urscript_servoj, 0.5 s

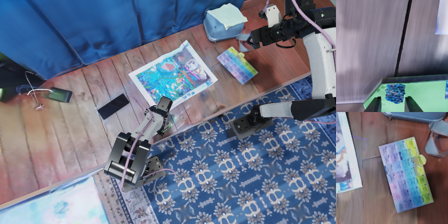R joints -13 75 92 -78 -5 -10, 282 -359 313, 49 -2 -87, -3 -100 1, 90. L joints -46 91 42 -42 0 -56, 155 146 20, -1 1 -100, 16 -99 -1, 18. Camera -13 179 931, 24 -11 -96, -40 -92 1
servoj([-0.2309, 1.3100, 1.5981, -1.3587, -0.0925, -0.1827]) # right
rq_move(0) # right
servoj([-0.8042, 1.5853, 0.7301, -0.7347, 0.0028, -0.9715]) # left
rq_move(204) # left

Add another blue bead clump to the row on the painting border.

servoj([-0.8042, 1.5926, 0.7291, -0.7161, 0.0031, -0.9713]) # left
rq_move(207) # left
